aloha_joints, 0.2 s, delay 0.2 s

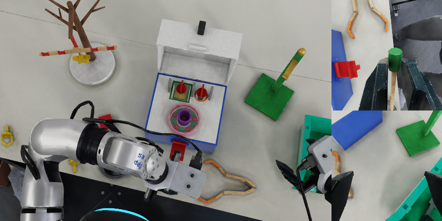R joints -15 -74 -14 15 35 27 70, 287 -294 140, 56 54 -63, 68 -73 -2, 81. L joints -105 32 -60 -18 -92 81 -5, 173 -57 147, -8 -41 -91, -99 17 1, 14. Camera 74 -52 946, 30 6 -95, 18 -98 0
[-1.829, 0.556, -1.040, -0.320, -1.609, 1.407, -0.092, 0.17, -0.266, -1.299, -0.242, 0.268, 0.604, 0.475, 1.219, 0.99]

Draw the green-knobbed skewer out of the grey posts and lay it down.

[-1.971, 0.212, -1.420, -0.037, -1.293, 1.337, -0.364, 0.00, -0.266, -1.299, -0.242, 0.268, 0.604, 0.475, 1.219, 1.00]
